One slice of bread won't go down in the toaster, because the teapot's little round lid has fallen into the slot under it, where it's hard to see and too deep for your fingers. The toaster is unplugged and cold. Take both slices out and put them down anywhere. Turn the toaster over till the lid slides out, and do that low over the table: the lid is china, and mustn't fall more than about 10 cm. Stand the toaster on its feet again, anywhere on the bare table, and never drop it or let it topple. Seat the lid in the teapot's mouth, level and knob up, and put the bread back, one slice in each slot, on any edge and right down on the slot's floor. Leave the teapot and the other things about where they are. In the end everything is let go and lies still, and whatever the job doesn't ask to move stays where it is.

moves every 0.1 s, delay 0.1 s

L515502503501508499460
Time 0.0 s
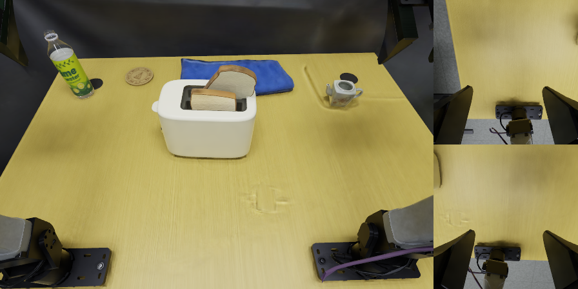C555 R585564345495589545600502506087 L408562340497589546600502501087

L529505507502515498460
L542507509502522497469
L548506510504526496491
L549503511505527495495
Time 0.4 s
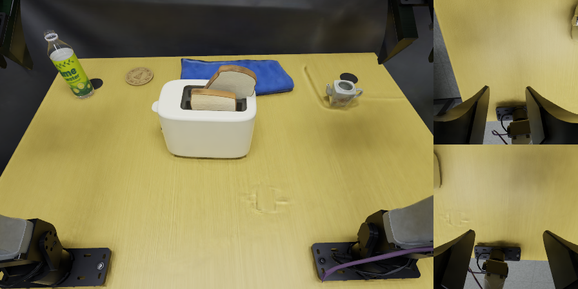C555 R585564345495589545600502506087 L418565343505589545599501485041

L550503511506527495500
L551502510506528494500
L551503510505528494500
L551503511505528494500
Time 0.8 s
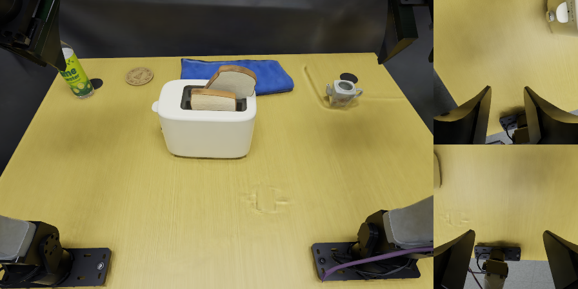C555 R585564345495589545600502506087 L430567345518588545593500463040

L552505512504528494500
L552508512503529494500
L552509511503529493500
L553507511503529493500
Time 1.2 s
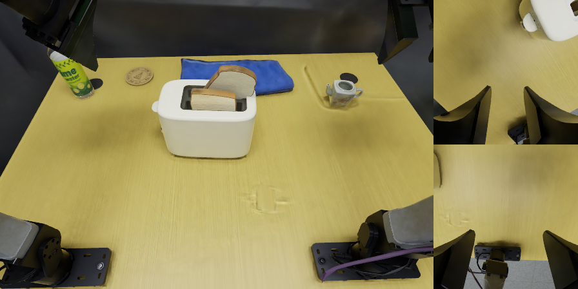C555 R585564345495589545600502506087 L446569349534585540578498438040

L553506510503529493500
L554505510503529493500
L554500511505529492500
L554496511506529492500
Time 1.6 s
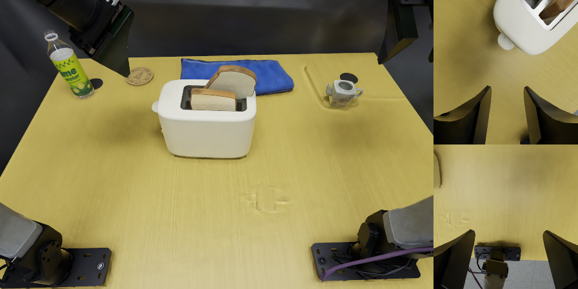C555 R585564345495589545600502506087 L458574351544585530562495422040

L555495510506530491500
L555497509506530491500
L554498508505530492500
L539496503504522493500
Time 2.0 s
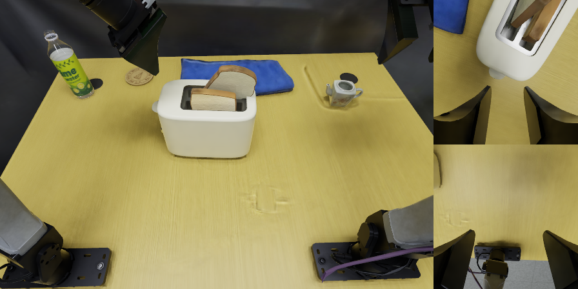C555 R585564345495589545600502506087 L475576356555582519536497407040

L536496501503521493500
L532496497501520494500
L534497498501520494500
L526500493498516495500
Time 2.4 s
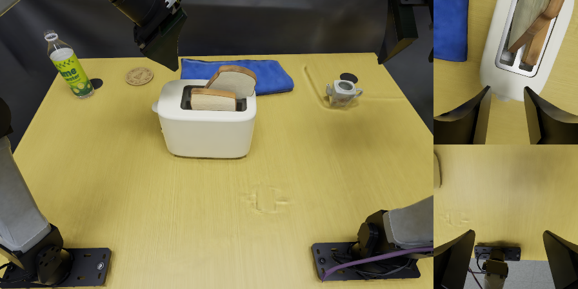C555 R585564345495589545600502506087 L483576360560579514522501403040

L521501489496514496500
L519498490497513496500
L520497491497513496500
L519500489496512497500
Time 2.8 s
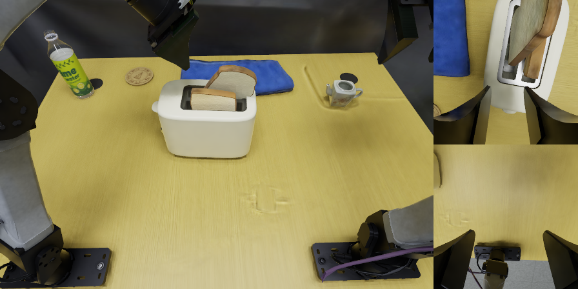C555 R585564345495589545600502506087 L489577362562578509511503401040

L517500488496511497500
L515501487495510497500
L515500487496510497500
L515500488496510497500
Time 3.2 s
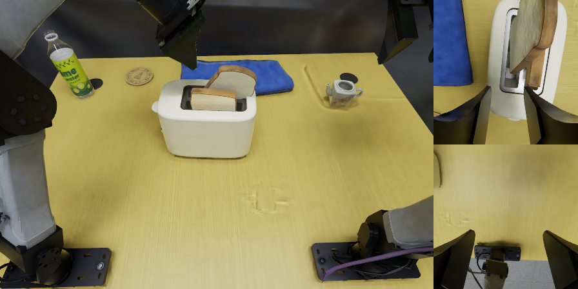C555 R585564345495589545600502506087 L492577362563577505504503400040

L512500487495508497500
L509499487495506497500
L507499486495505497500
L507498487495505497500
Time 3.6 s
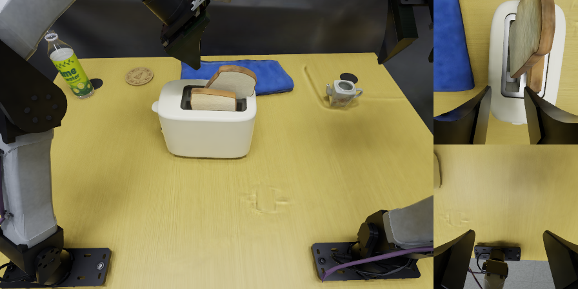C555 R585564345495589545600502506087 L494578363563577504501504400040

L506498487495505497500
L506498487495504497500
L506499488495504497500
L506499488495504498500
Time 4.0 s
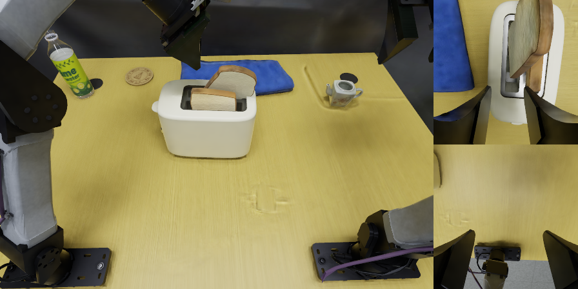C555 R585564345495589545600502506087 L494578362564577503501503400040

L506499488495504498500
L506499488495504498500
L506499488495504498500
L506499488495504498500
L506499489495504497500
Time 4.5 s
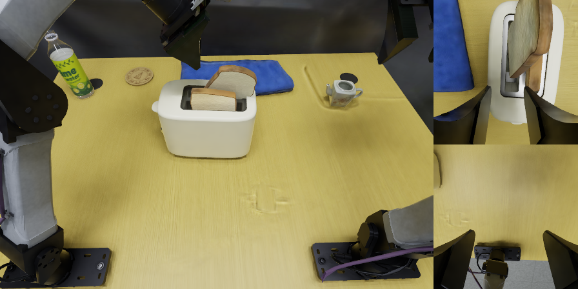C555 R585564345495589545600502506087 L494577362564577503501503400040

L506500489495504497500
L506500488495504497500
L506500488495504498500
L506500488495504498500
L506500488495504498500
L506500489495504498500
L506500489495504498500
L506500489496504498500
L506500488496504498500
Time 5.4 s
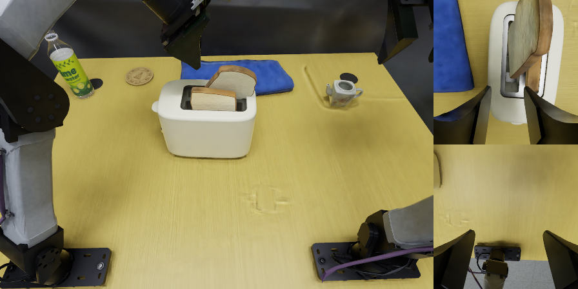C555 R585564345495589545600502506087 L494577362564577503500503400040

L506500488495504498500
L505500487495504498500
L505500487495504498500
L506500488495504498500
L507499479503503499505
L509498471511503500505
L514496465518503501500
L521480473526503498500
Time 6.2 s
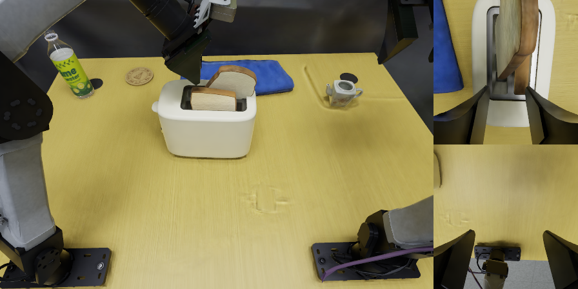C555 R585564345495589545600502506087 L494584353559581500496503400045

L526484492522501500500
L527497504514497505500
L525509512507495507500
L522514512503495507500
